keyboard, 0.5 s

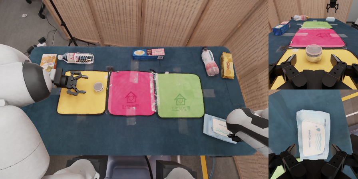R 495 751 81, 0 100 0, -33 0 -94, 85. L -286 793 333, 94 33 -1, -1 0 -100, 85. Camera 853, 0 93 36, 100 0 0

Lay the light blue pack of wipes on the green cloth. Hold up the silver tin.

R> f38 L> d41 f30 s1
